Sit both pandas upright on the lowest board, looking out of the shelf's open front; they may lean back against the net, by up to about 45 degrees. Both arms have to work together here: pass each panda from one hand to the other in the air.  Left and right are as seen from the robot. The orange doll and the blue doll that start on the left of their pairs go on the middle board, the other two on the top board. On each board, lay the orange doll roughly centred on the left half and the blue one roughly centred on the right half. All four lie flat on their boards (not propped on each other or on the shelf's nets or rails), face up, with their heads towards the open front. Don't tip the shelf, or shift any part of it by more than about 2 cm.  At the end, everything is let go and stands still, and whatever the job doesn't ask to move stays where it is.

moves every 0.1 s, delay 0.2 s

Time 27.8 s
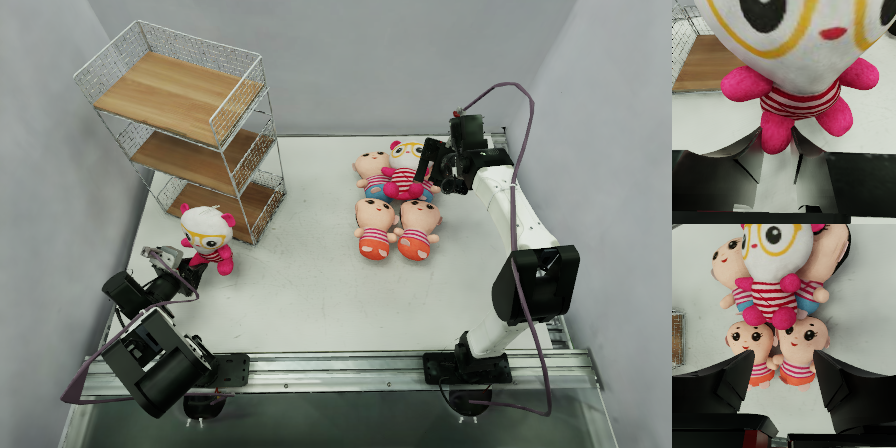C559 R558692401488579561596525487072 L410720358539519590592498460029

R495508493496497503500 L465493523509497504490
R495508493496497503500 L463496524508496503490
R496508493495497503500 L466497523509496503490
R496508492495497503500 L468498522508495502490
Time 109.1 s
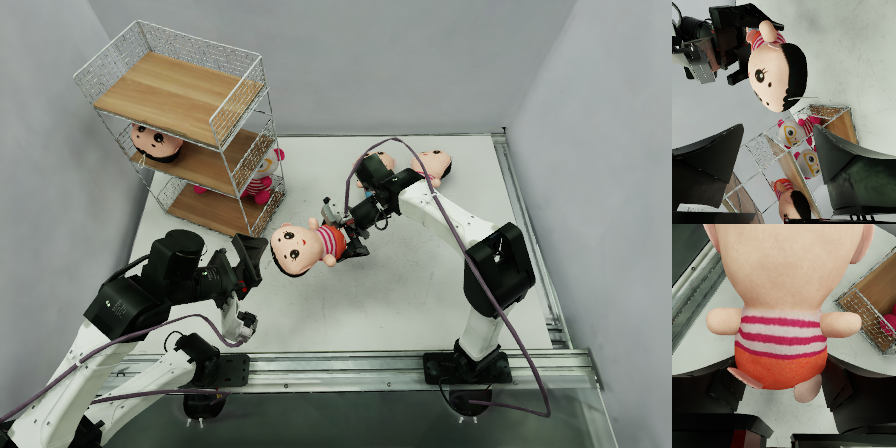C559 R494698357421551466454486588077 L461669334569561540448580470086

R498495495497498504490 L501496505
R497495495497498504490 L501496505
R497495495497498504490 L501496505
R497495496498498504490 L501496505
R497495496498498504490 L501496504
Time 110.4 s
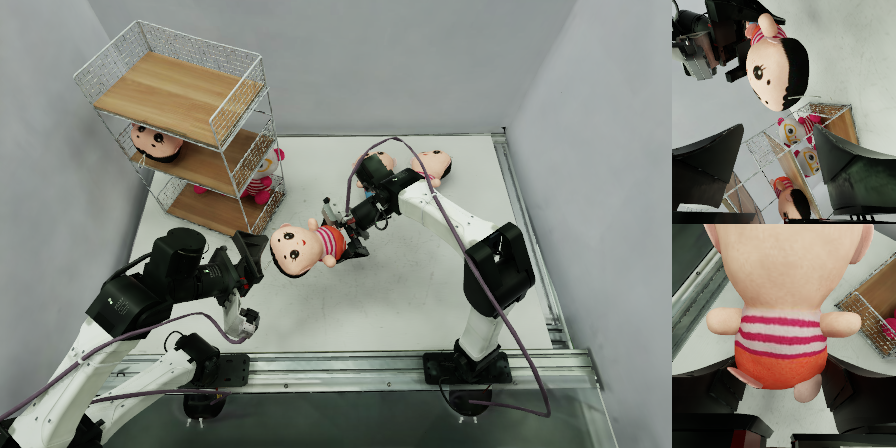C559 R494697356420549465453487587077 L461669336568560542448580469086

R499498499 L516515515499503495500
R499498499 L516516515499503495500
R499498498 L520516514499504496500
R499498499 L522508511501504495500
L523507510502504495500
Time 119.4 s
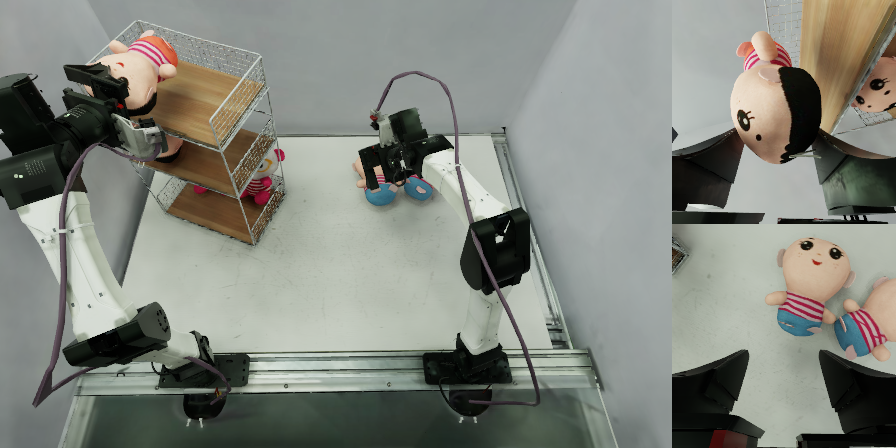C559 R530701410470580552590505544086 L403611390530525592487597478077

R511513522506520498500 L484492527506501499490
R511514520505518497500 L483493524505500499490
R510519516503514497500 L488491515505499499490
R509522512502511496500 L493485506506499500490
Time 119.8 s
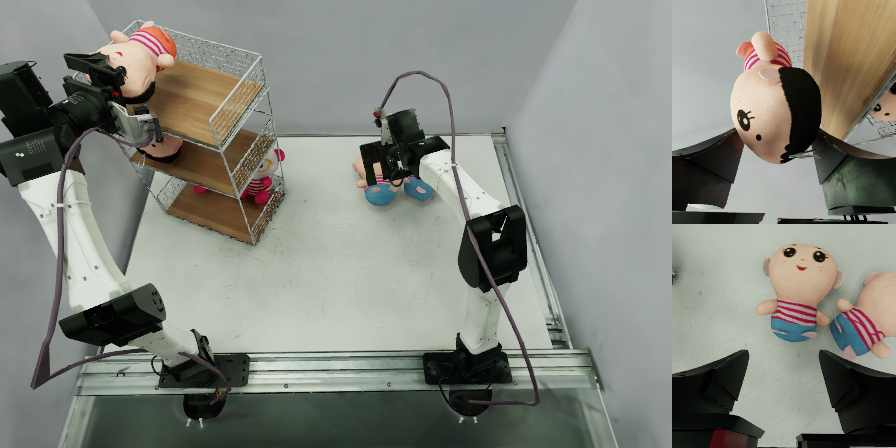C559 R530702414477578558595505532086 L399615400534525591488597478077

R508525509501509495500 L496480500507499501490
R509525507501508495500 L497479499507499501490
R509525505501507495500 L497480498506499501490
R509524505501507495500 L496481498506499501490
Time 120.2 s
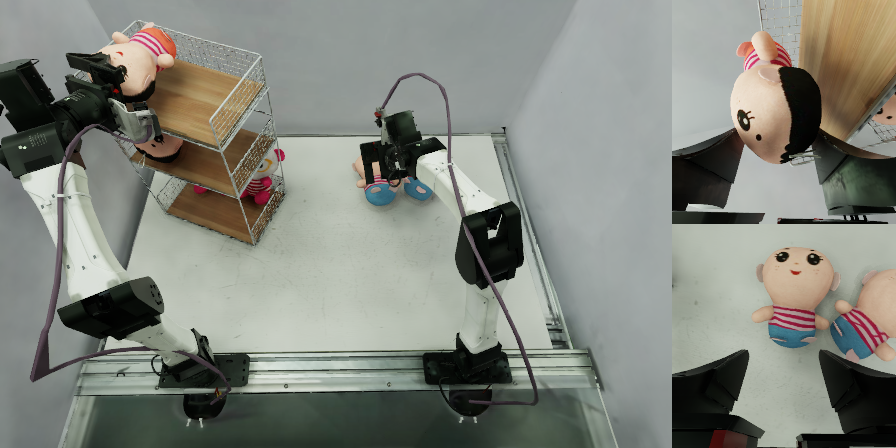C559 R530705415478578558596505528086 L398616402534525591489597478077

R509522506501507495500 L496482498506499501490
R509522506501507495500 L496485499505499501490
R509522505501507494500 L495485500505498501490
R510520504501507494500 L495486500505498501490
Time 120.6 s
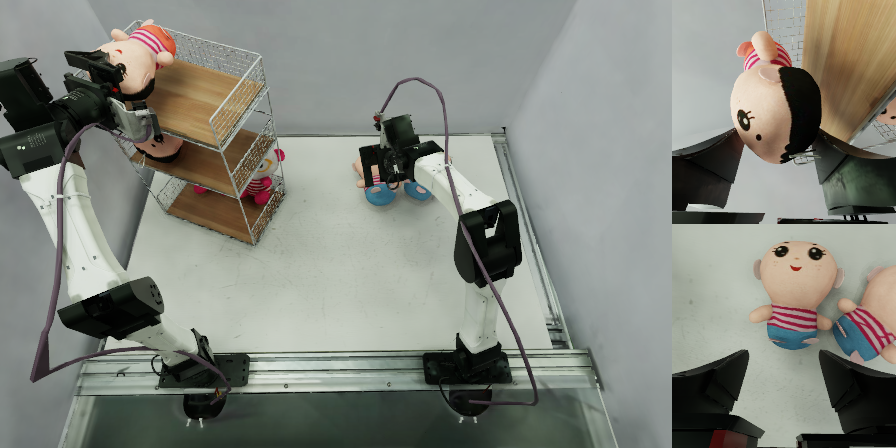C559 R530709416479579558596505528086 L398615402534524591489597479077

R510517504501507495500 L495485500505498501490
R510514504501506495500 L495485500505498501490
R510514504502506495500 L495485500505498501490
R510514504502506495500 L495486500505498501490
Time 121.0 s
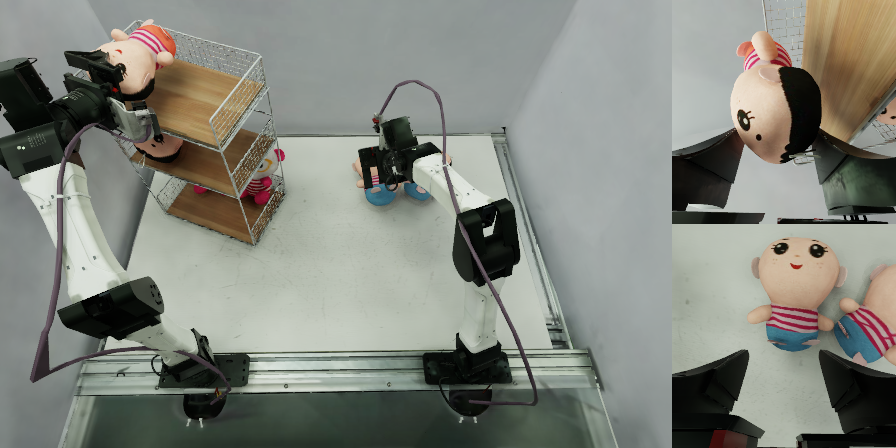C559 R530710416479579557596505528086 L398615402534524591489597479077

R510514504502506495500 L495486500505498501490
R510513504501506495500 L496487499504499501490
R510512504502506495500 L496488499504499501490
R510511503501506495500 L496489499503499501490
R509509503501506496500 L496492500503499500490
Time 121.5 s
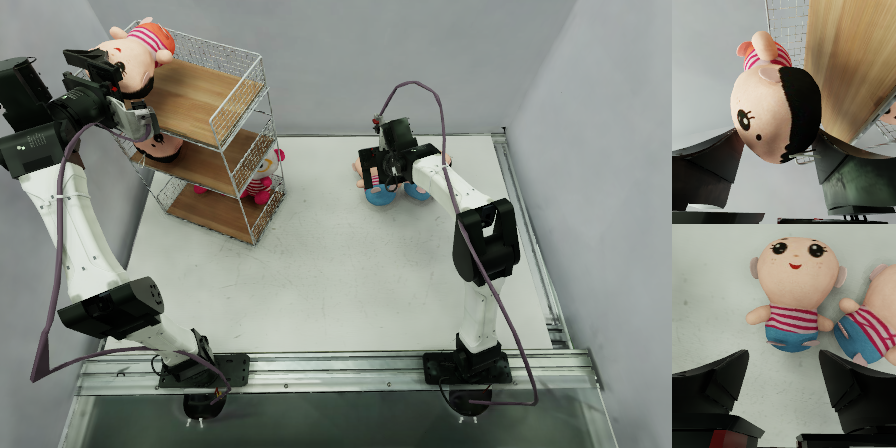C559 R530711416480579558596504527086 L398613402534523591488597480077

R508508503501505496500 L496492500
R508508503501505496500 L496493500
R508508503501505496500 L496494500
R508508503501505496500 L497494500
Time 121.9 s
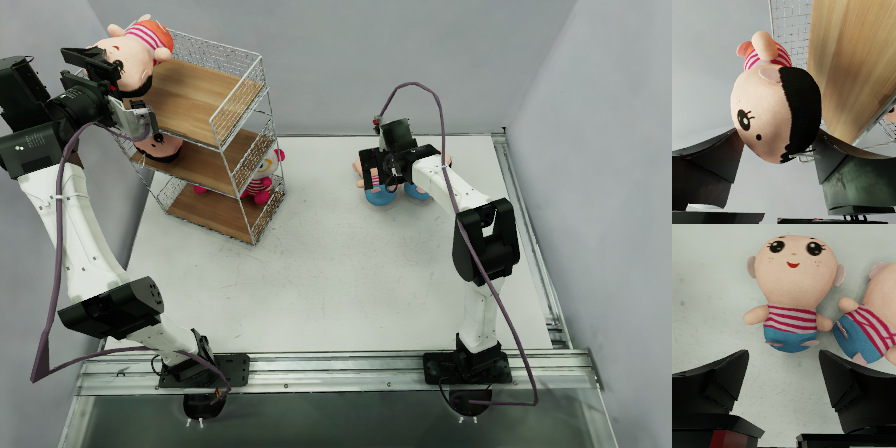C559 R531712416481579558596504527086 L398613402534522592488597481077

R508508503501505496500 L497493500
R508508503501505496500 L497494500
R508507503501505496500 L497494500
R507507502501504496500 L497494501
R505506501501503497500 L497494500
R503504501501502498500 L497494500
R503503501 L497494500
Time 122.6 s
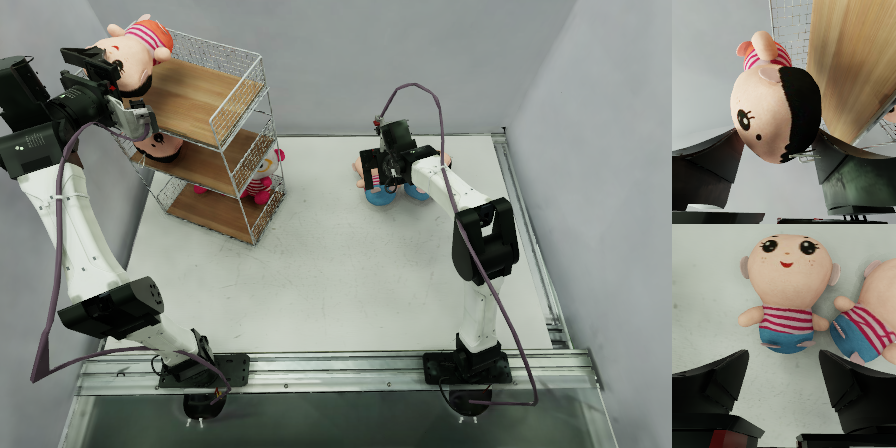C559 R532713416484579559597501524086 L398613402534522592488597481077

R503501501 L497494500
R503501501 L497494500
R503502501 L497494500
R503502501 L497494500
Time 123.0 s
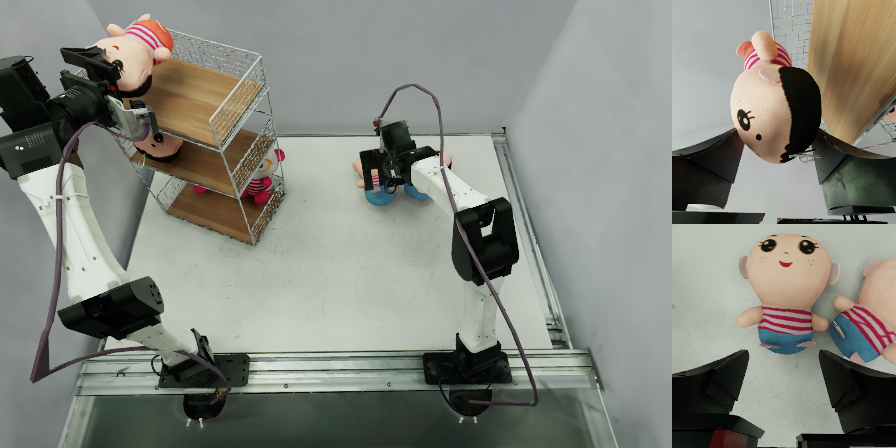C559 R532713416484579559597501524086 L398612402534522592488597481077

R501512508503502499500 L492504506502498501490
R499522515505501500500 L488514511501497502490
R500531514504501500500 L485523516500496502490
R501534510 L485524515501496503490
R501529508 L488516512503496504490
R501521508503501500500 L492510509505496505490
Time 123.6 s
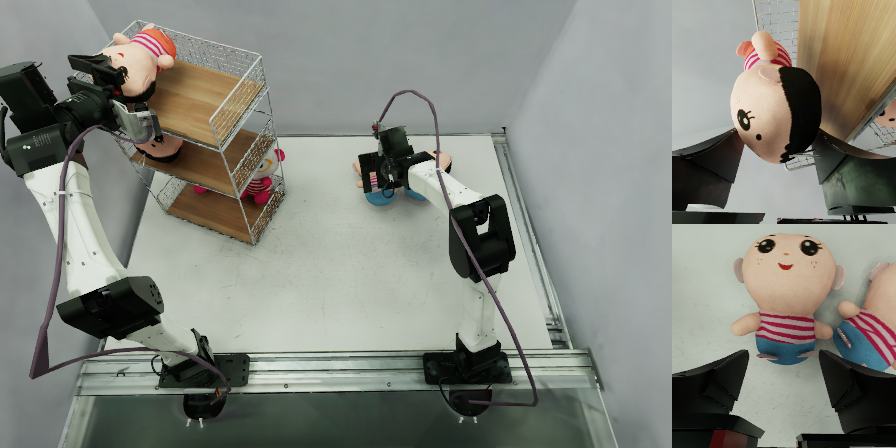C559 R531722418485579560597501524086 L395621406534525591490597477077

R501518509504501500500 L495500503506496505490
R501519508503501500500 L497498499504496504490
R503524503500501499500 L496496498502496503514
R505529499498501498500 L496497498501497502511
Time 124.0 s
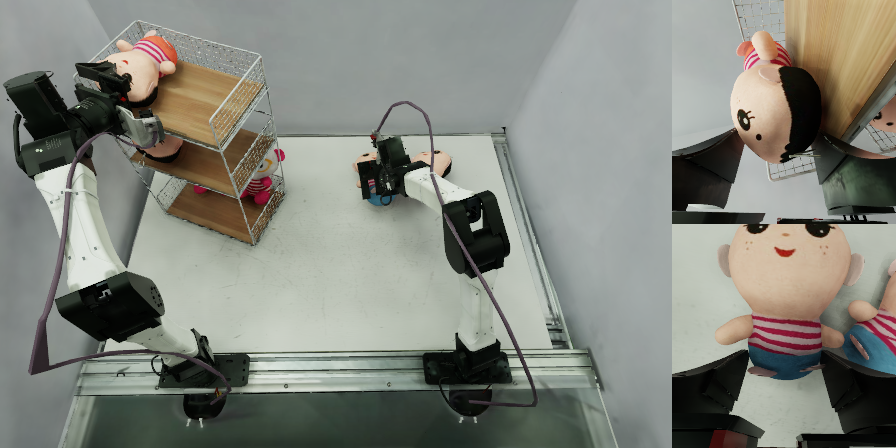C559 R531728419484578561597501524086 L394625408532523592488597480077

R506527495497501497500 L497497498501497502511
R507525493496501497500 L497500498500497501500
R507522492495501497500 L496501494499497501500
R507520491495501497500 L494501490499497501500
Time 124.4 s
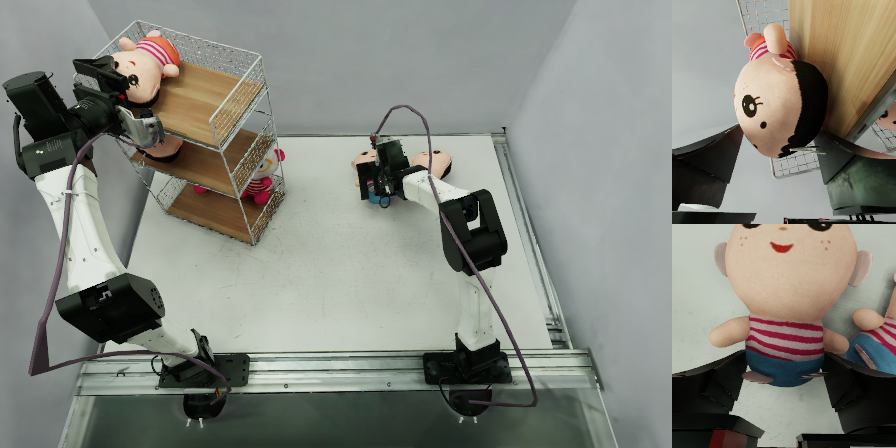C559 R530730421483576563597502524086 L393624408532522592487597482085

R507519491495501497500 L493501484499497501500
R507518490495501497500 L492501477
R507517490494501497500 L490500469
R507516490494501497500 L491499466
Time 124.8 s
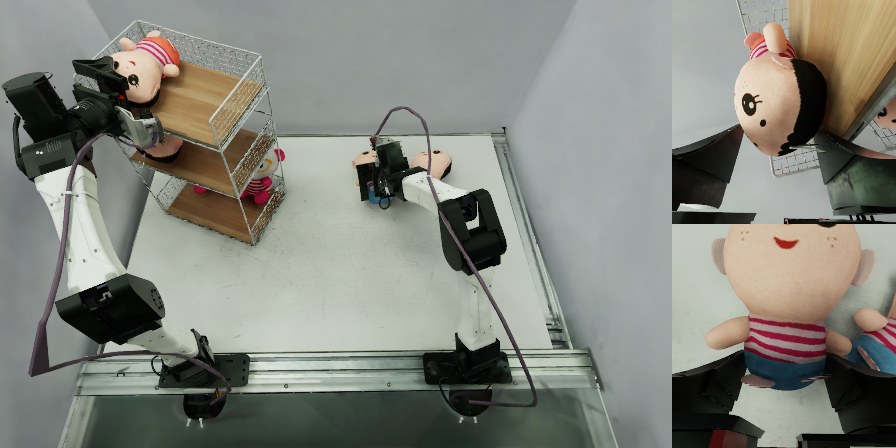C559 R531731422484576563597501524086 L392624406531522593487597481085

R507516490494501497500 L494498469
R507515491495501497500 L497500473
R506515491495501497500 L498502478
R506515491495501497500 L499505481
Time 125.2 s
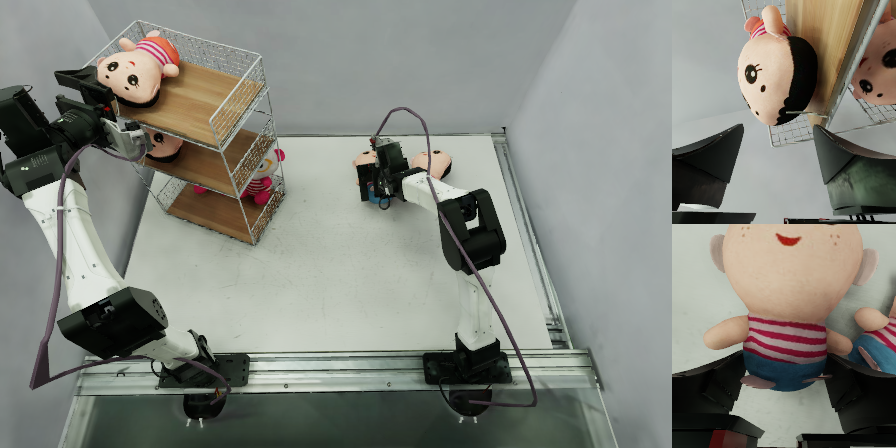C559 R531732421484576563597501524086 L389622399528521594486597482085

R506514491495501497500 L499505483
R506514491495501497500 L500504484
R506514491495501497500 L500503485
R506514491495501497500 L500503485
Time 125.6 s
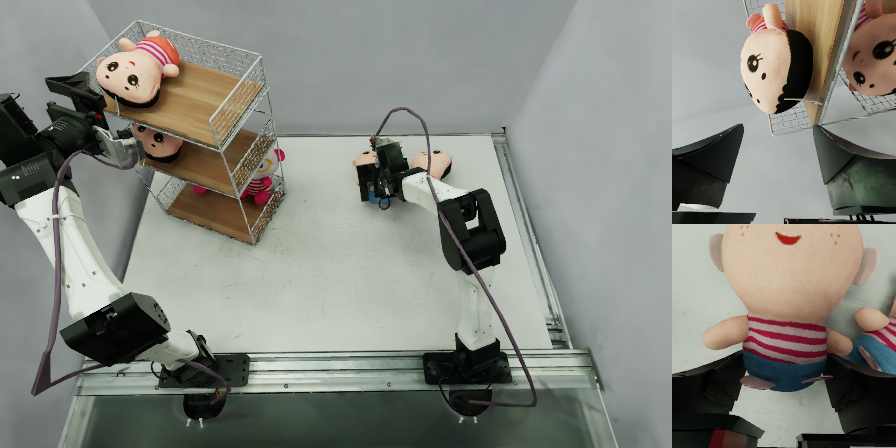C559 R531732421484576563597501524086 L388622394529521593486597482085

R506514491495501497500 L500503485
R506513491495501497500 L500504488
R506512491495501497500 L501504491
R506511491495501498500 L502504493
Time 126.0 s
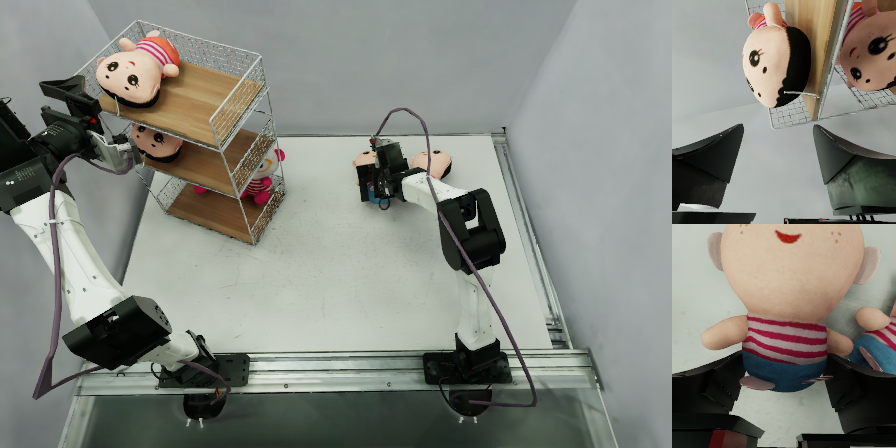C559 R531733421484576563597501524086 L387621391529521593486597482085

R506510492496501498500 L502505495
R505510492496501498500 L501504495
R505509492496501498500 L501504495
R505509493496501498500 L501504495
